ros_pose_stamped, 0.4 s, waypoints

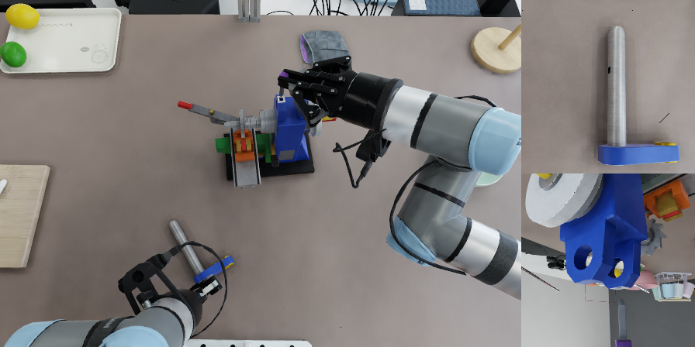R 542 -68 313, 51 79 -34, -84 54 2, 13. L 223 95 66, 30 -10 -95, 53 -81 25, 36. Camera 211 -16 774, 34 -2 -94, 0 -100 1
right_pose: {position: {x: 0.5417, y: -0.0685, z: 0.3135}, orientation: {x: -0.387, y: 0.722, z: 0.280, w: 0.501}}
right_gripper: {position: 0.0127}
left_pose: {position: {x: 0.2226, y: 0.0955, z: 0.0664}, orientation: {x: 0.942, y: 0.294, z: 0.127, w: 0.095}}
left_gripper: {position: 0.0356}

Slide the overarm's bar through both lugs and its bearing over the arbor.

right_pose: {position: {x: 0.5418, y: -0.0682, z: 0.3136}, orientation: {x: -0.387, y: 0.721, z: 0.280, w: 0.501}}
right_gripper: {position: 0.0002}
left_pose: {position: {x: 0.2710, y: 0.1218, z: 0.0717}, orientation: {x: 0.942, y: 0.294, z: 0.127, w: 0.095}}
left_gripper: {position: 0.0358}
